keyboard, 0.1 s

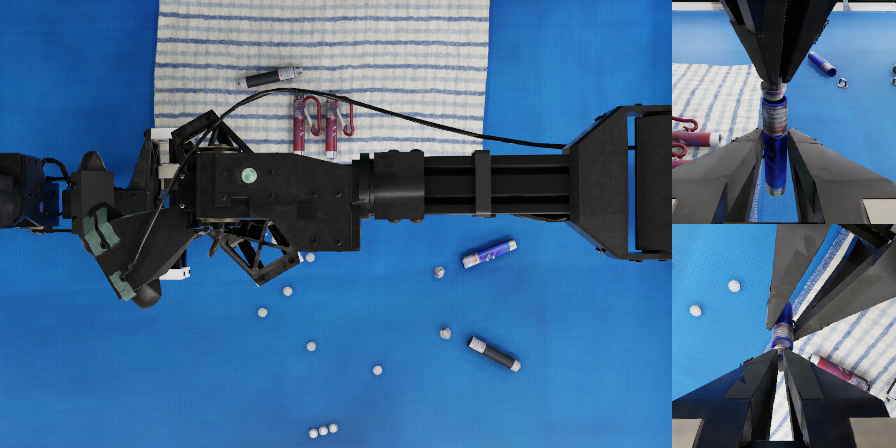R -79 741 17, -3 100 -3, -50 2 87, 1. L -85 785 18, 100 1 1, 1 0 -100, 12. Camera 860, 1 100 0, 100 -1 0

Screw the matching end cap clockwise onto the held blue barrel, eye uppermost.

R> x1 L> x12
